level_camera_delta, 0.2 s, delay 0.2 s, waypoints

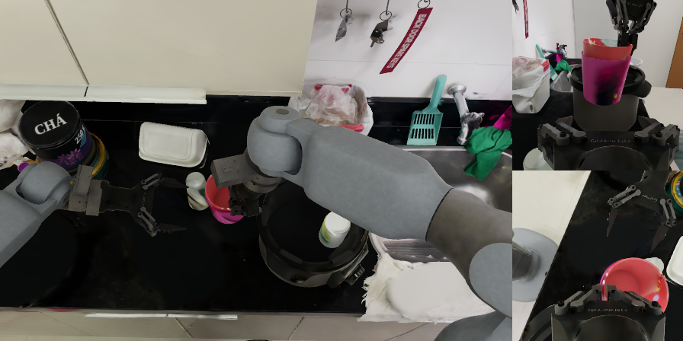R -38 804 353, -28 96 4, -32 -13 94, 8. L -140 867 392, 94 34 3, 3 -2 -100, 101. Camera 1308, 1 87 49, 100 -2 0

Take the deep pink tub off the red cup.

R492517497499494500492 L497503500500504496501
